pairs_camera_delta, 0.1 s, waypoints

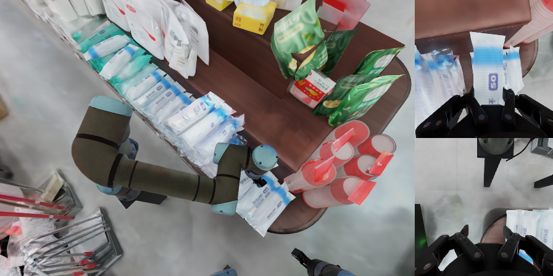R 391 507 800, 4 36 93, -71 -65 28, 88. L 189 169 889, 5 37 93, 59 74 -32, 66. Camera 1188, -5 -36 -93

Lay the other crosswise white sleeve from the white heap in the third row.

R: position x=+0 y=+0 z=-1 rotation rx=+0.6 ry=-0.1 rz=+0.0 | L: position x=+30 y=+73 z=+77 rotation rx=-0.2 ry=-3.2 rz=-7.7 grip=-39
